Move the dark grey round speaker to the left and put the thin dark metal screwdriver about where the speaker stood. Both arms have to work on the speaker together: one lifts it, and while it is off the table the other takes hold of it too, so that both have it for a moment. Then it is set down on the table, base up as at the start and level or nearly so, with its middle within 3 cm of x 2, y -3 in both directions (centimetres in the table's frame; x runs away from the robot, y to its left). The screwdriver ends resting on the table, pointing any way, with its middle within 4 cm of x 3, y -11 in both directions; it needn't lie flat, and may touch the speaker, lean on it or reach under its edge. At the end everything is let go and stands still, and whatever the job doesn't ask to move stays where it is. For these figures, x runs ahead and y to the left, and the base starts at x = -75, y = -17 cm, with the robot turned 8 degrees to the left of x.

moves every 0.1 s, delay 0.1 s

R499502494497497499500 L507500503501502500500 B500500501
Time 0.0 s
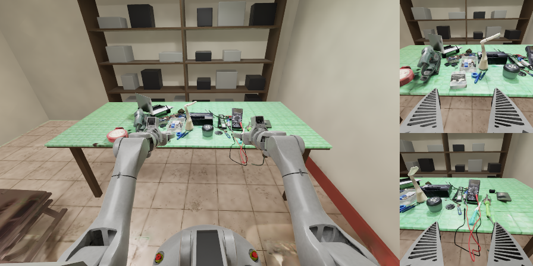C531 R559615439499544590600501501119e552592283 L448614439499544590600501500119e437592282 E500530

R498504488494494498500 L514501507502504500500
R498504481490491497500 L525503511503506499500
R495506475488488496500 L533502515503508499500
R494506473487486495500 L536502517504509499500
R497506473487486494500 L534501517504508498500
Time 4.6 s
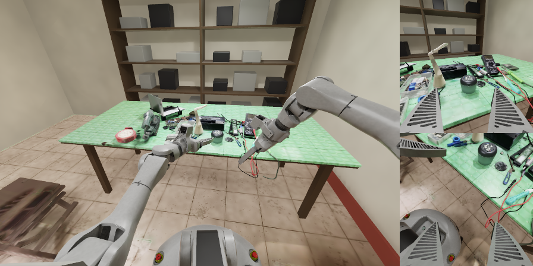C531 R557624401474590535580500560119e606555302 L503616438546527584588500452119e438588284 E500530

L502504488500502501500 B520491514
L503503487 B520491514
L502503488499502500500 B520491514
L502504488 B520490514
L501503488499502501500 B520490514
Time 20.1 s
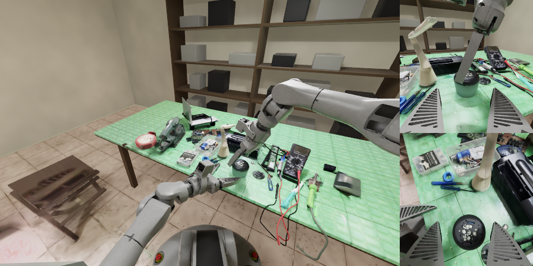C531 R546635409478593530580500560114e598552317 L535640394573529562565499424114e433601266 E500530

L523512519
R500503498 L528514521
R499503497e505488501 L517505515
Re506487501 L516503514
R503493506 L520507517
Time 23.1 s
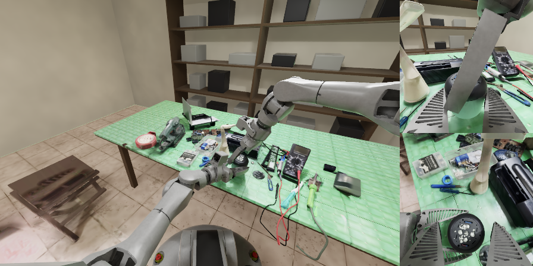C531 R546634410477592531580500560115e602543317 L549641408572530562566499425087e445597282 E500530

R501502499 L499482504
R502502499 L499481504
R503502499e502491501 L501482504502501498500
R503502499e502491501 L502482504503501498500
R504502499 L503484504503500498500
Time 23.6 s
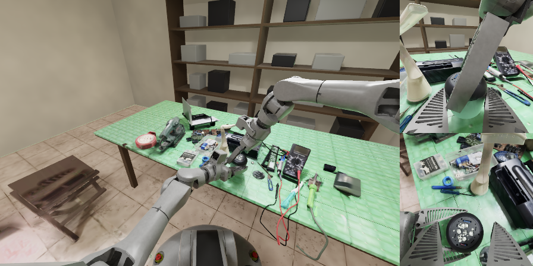C531 R545633411477592531580500560116e602542318 L548640409572531562566499425087e444597282 E500530

R504504498 L503484504503500498500
R504505498 L503485503502500498500
R504505497 L503486503502500498500
R504506497 L503487502
R504506497 L503488502
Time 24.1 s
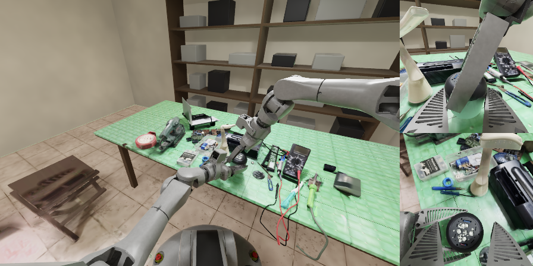C531 R545632411476592531580500560116e602541318 L548639409572531563566499425087e444597282 E500530

R505506497 L503488502
R505506497 L504488502
R505506497 L504488502
R505506497 L503489501
R504506497 L503489501
R505507497 L503489501
R505507497 L504489501
R505507497 L504489501
R505507496 L503489501
R505507496 L503489501
R505507497 L504489501
R505507497 L504489501
R505507497 L504489501
R506504496499500499495 L503494501
R506502495499500499495 L502497501
R506502495499501498492 L501499501
R506503495499501498495 L500502501
R503505495 L500503500
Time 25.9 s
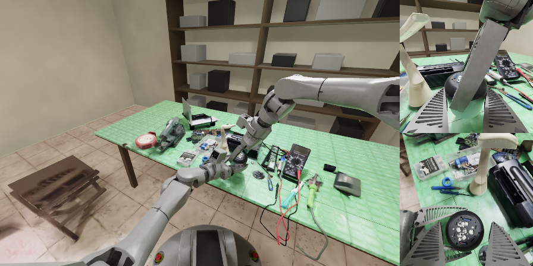C531 R546632411477592531580500559107e602541318 L548637410572528563566500425087e444597282 E500530

R500507496 L499507498
R500509497 L499506498
R499509498 L499506499
R500506499500500500495 L499506498
R502504499500500499495e502494500 L499505499
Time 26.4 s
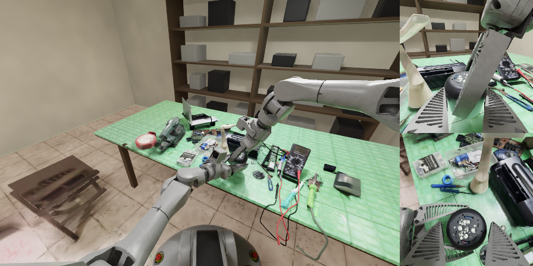C531 R546634410477592531580500559104e602541317 L548637410572527563566500425087e444597283 E500530

R502504499500500499489e501493501 L499503499
R500498502501500500489 L500503499
R500499501500500500489
R500501499499500500489
R501501499500500500489
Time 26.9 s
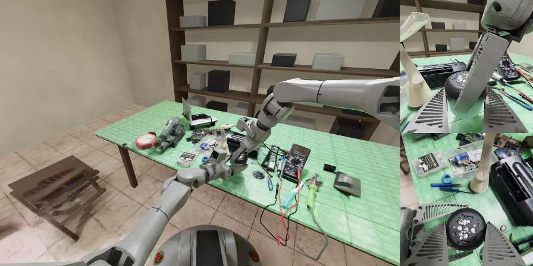C531 R546635410478593531580500560087e603540317 L548638410572528563566500425087e444597283 E500530

R501501499500500500495
R501501500500500500495
R501501500500500500495
R501501500500500500505
R500500500
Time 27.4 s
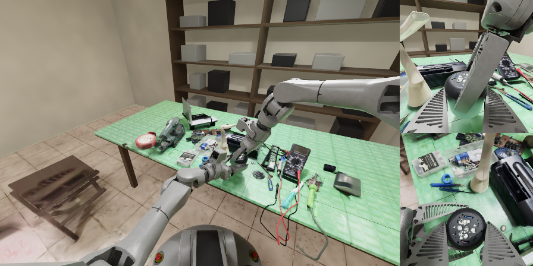C531 R546635409478593531580500560087e603540317 L548638410572528563566500425087e444597283 E500530

hold
R501500500500500500524
R501500500500500500524
R500500500500500500515
hold
hold
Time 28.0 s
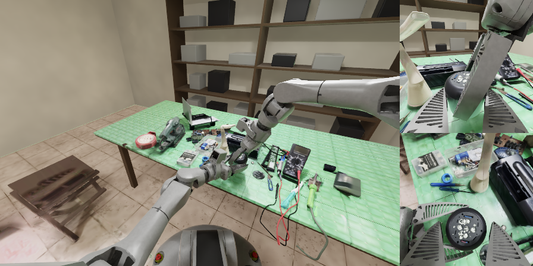C531 R546635409478593531580500560109e603539317 L548638410572528563566500425087e444597283 E500530

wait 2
R503486495 L499506500
R506472491 L499512500
R505473493 L500510501
R516479497500503500495 L497503507
R526483497498507499495 L492499513
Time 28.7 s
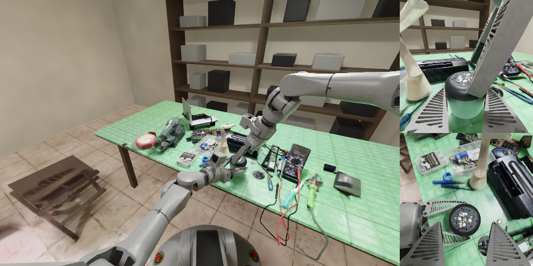C531 R550630405479593529581500559108e606537316 L548643410572529563566499425087e444596284 E500530

R529483499498508499493 L490497515
R529490501498507499489 L489498516
R532497502498507499489 L488500516
R532500501498508500489e506493496 L488501516
R533506500498508499489e505494496 L490503514
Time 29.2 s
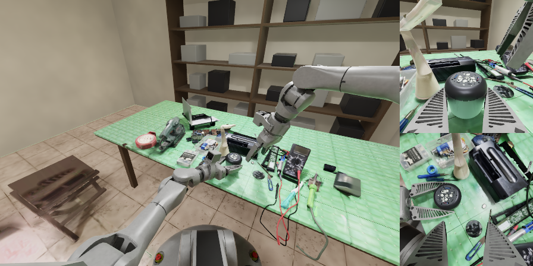C531 R566628404485595527588500548089e609535314 L543644416572529563566499425087e444593289 E500530

R532509501498508499489 L491506512
R528510501497507499489 L492506511
R518509499498504500489 L495502508
R512513497498503499489 L498498505
R510516497498504499489 L500497503
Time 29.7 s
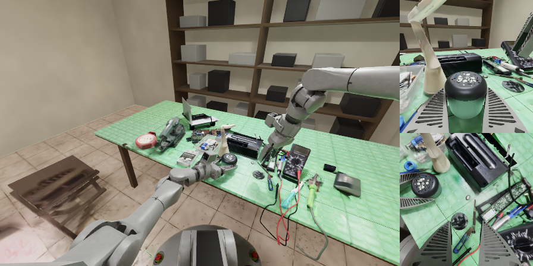C531 R580631405490596525592500538064e610534313 L539649420572529563566500425087e444590295 E500530

R509516498498504499489 L501498502
R507513498498503500489e497498502 L500498502
R505511498499502500489e498496502 L500498501
R501502505501501500489 L500499501
R501503503500501500489
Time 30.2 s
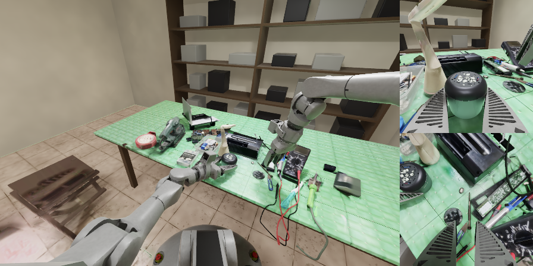C531 R584638403492597522594500533040e610535313 L539649421572528563566500425087e444589296 E500530

R503505501499502500489
R502507499499502500489 L500500501
R502508498499501500490
R502506498499500499495
R500503499
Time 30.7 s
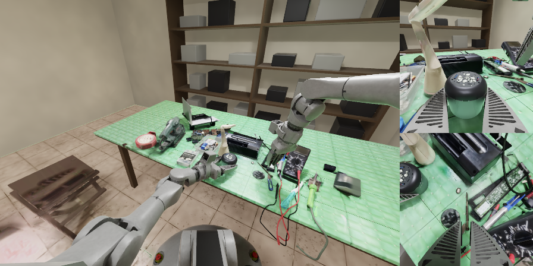C531 R586640404493597522595500531018e609535314 L539649421572528563566500425087e445589296 E500530

R499502499
R500502499
R500502499e501496500
R500502498e501496500
R497496503
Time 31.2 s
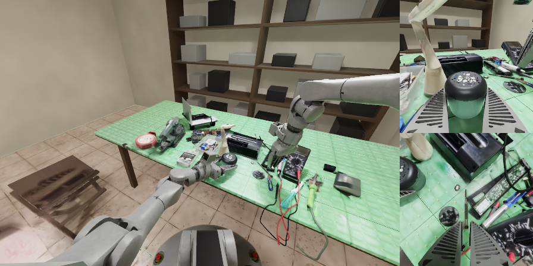C531 R587641403494598521595499531018e608535315 L539649421572528563566500425087e445589296 E500530

R498498501
R497499501
R498499501
hold
hold
hold
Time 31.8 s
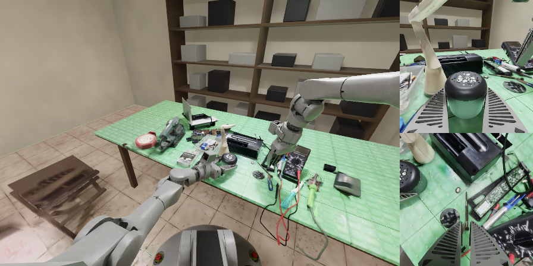C531 R586640404494597522595499531018e608535315 L539649421572528563566500425087e445589296 E500530

R501501499
R501502498
hold
hold
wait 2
R500514505 L500500500500500500520
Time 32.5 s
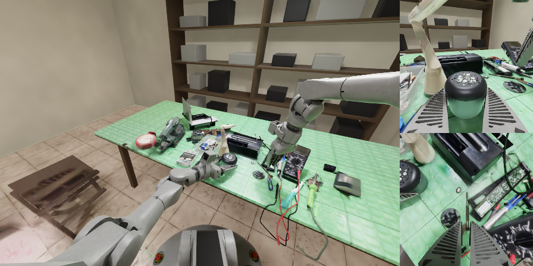C531 R586640404493597521595500531018e608535315 L539649421572528563566500425087e445589296 E500530

R499528510500498501500 L500500500500500500520
R499525506 L500500500500500500513
R499521501 L489494491
R500522500 L478488482
R500520498 L478494481
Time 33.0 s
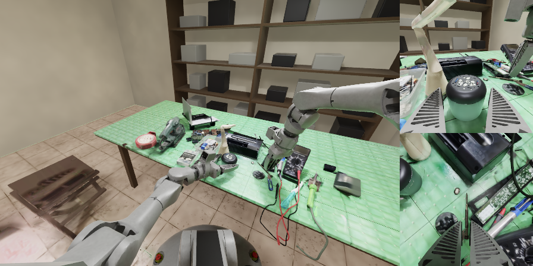C531 R585650407492597522595501533018e604539317 L537645420573527563566500425105e442591293 E500530

R500512498 L479494480
R501507499 L477487479
R501505499 L476486478
R501503499 L486494485
R501502500500500499495 L495501493
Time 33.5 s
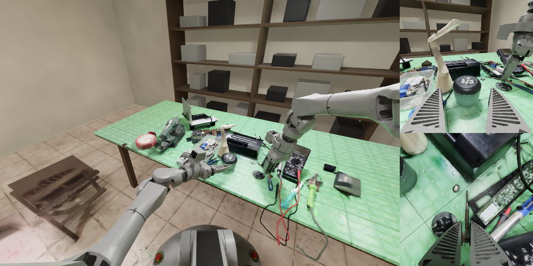C531 R585654407492597521595501533018e603542317 L527638411573527563566500425105e433597279 E500530

R501502500500500499495 L499503497
R500502499500500500494 L499502498
R500502499500500500495 L499502499
R500501499500500500495
R500501499500500500495
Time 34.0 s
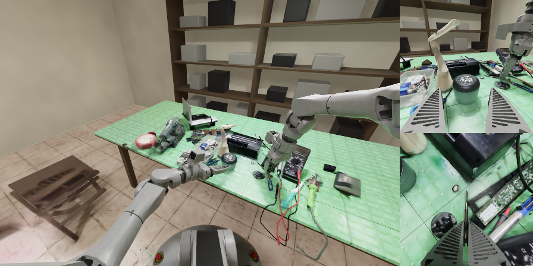C531 R585654407492597522595500533006e603542317 L526638410573528563566500425105e432597278 E500530

R500501499500500500495
R500501499500500500495
R500501499500500500506
R500491499
R500483499
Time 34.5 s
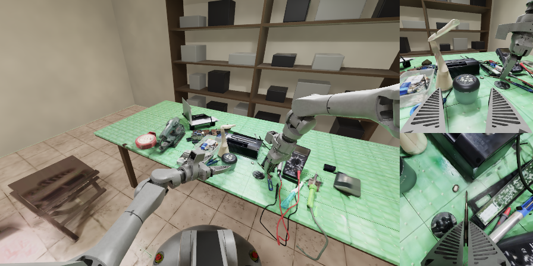C531 R586654406492597522594500533006e603541317 L526638410572528563566500425105e432597278 E500530

R500483501
R496485503
R492486503
R491486503
R491487504
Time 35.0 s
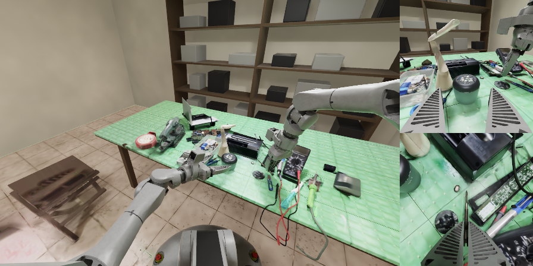C531 R586649406493598521594499533006e604539317 L526638410572528563566500425105e432597278 E500530

R490487505
R490487506
R490487506
R489487506
R490488506
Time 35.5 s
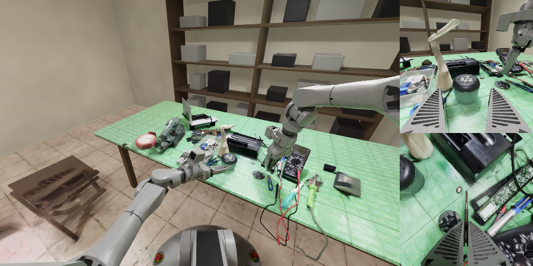C531 R584647406494598521595499533006e604538317 L526638410572528563566500425105e432597278 E500530

R491490506
R493492505
R493492505
R493492505
R494493505
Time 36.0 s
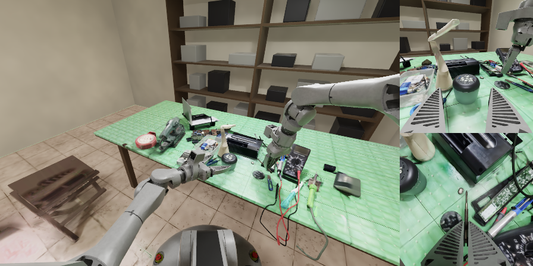C531 R583645406494598521595499533006e604537317 L526638410572528563566500425105e432597278 E500530

R497496503
R498497502
R498498501
hold
hold
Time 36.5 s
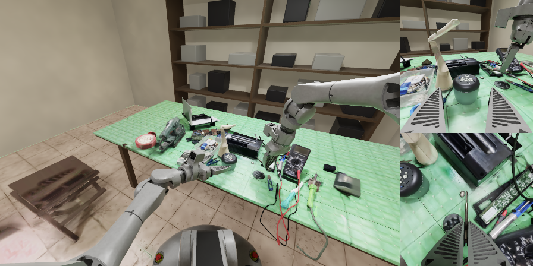C531 R582644407493597522594500533006e604537318 L526638410572528563566500425105e432597278 E500530

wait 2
R485501499
R470502499
R476504497
R477507496
R470508497
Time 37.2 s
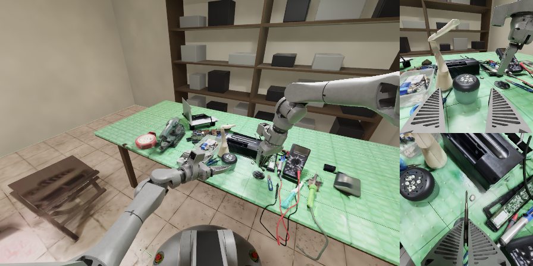C531 R573644407493597522595500532006e601538319 L526638410572528563566500425105e432597278 E500530

R476507498
R478513499
R473518500
R479515499
R490513500
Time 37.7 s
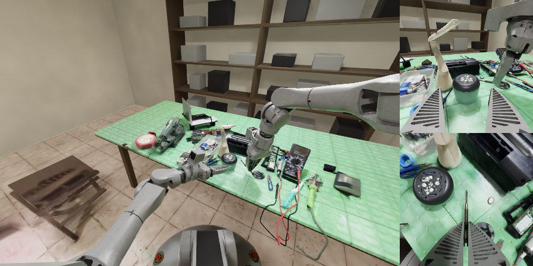C531 R560649405493597521594500533006e597541321 L526638410572528563566500425105e432597278 E500530

R495513502
R497512501
R499509501
R501505501500500500515
R501503501500500500515
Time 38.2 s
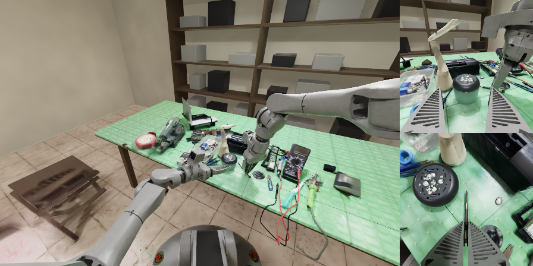C531 R558653405492597521594500533008e595543321 L526638410572528563566500425105e432597278 E500530

R502503500500501500510
R502503500
R502503500
R501502501
R501501500
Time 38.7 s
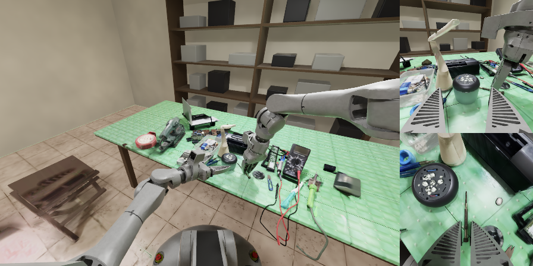C531 R558653406492597521595500533019e595543321 L526638410572528563566500425105e432597278 E500530

R502482495
R503463491
R507450485504499501500
R509446479508499502500
R508466487506500502500
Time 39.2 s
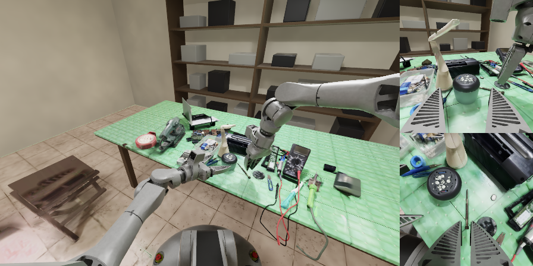C531 R559641400492597524594500533019e603538318 L526638410572528563566500425105e432597278 E500530

R504486499503501501500
R500496502
R498496502
R499497502
R499497502
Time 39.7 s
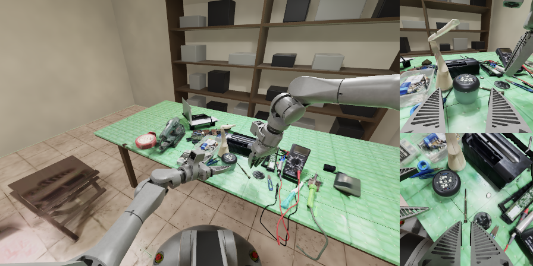C531 R561635397491596527595500533019e611535312 L526638410572528563566500425105e432597278 E500530

R499497502
R499498501
hold
hold
hold
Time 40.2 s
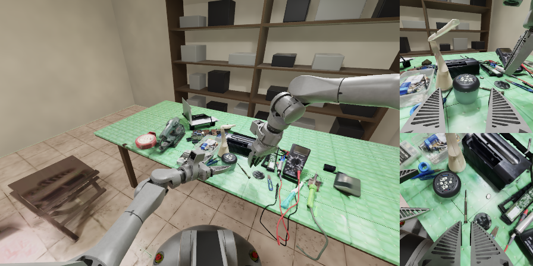C531 R561635398491596528595500533019e611535312 L526638410572528563566500425105e432597278 E500530

hold
hold
hold
hold
hold
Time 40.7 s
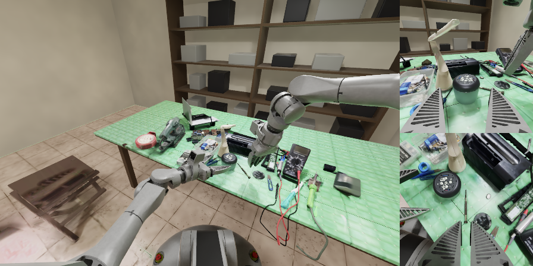C531 R561634398491596528595500533019e611535312 L526638410572528563566500425105e432597278 E500530

hold
hold
hold
hold
hold
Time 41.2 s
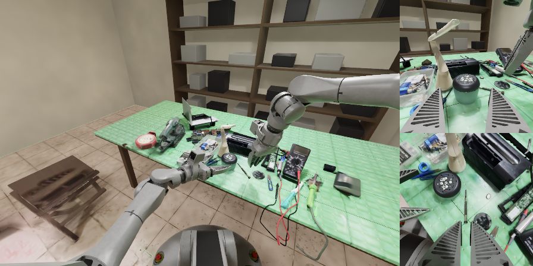C531 R561634398491596528595500533019e611535312 L526638410572528563566500425105e432597278 E500530

done
